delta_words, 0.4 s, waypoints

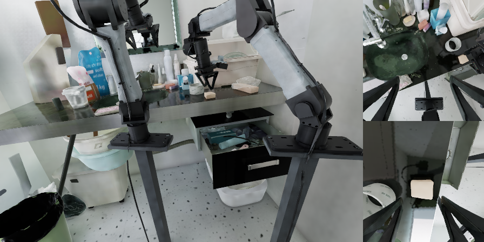R 109 167 731, 16 99 5, 27 0 -96, 71. L -151 -27 731, 10 89 45, 98 -1 -20, 98. Camera 539, -4 42 91, 100 10 0

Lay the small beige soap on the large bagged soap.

R right 1 down 47 away 2 cw 2 open 1 L right 0 open 1
